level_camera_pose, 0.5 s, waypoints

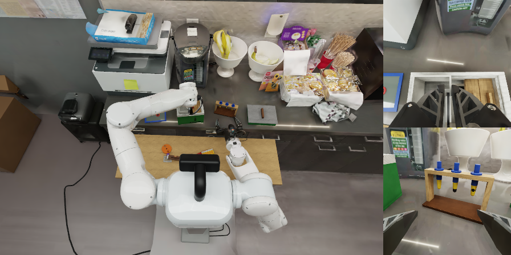R 194 1066 655, -12 19 97, 99 -4 13, 87. L -36 973 718, -5 86 51, 99 0 10, 9. Camera 1101, -1 87 49, 100 1 0
R548767414488519597599496513087 L491743430495586551599500510009

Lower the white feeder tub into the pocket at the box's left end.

L491746430496586551599499510000
